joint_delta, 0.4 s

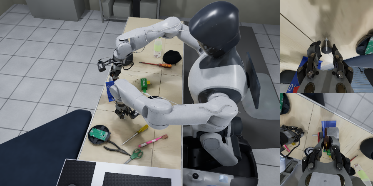R joints 34 -81 -32 -56 37 14 66, 587 -64 187, 28 14 -95, 41 -91 -1, 15. L joints -16 -73 24 -67 161 -10 72, 503 115 40, 0 2 -100, 57 82 1, 34. Camera 291 835 1122, 9 -64 -76, -99 -15 1

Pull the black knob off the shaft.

R499500495503496502499485 L475477575501445512450466
